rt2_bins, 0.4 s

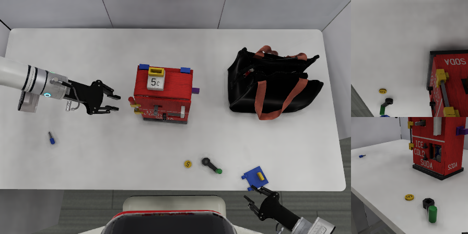R 118 -236 64, 58 70 -42, 77 -64 0, 31. L 364 158 199, -6 -74 -67, 99 -12 5, 26. Camera 147 -11 866, 25 0 -97, -1 -100 0

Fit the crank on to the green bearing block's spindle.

0 154 159 114 128 128 128 126 128 128 128 128 128 128 142
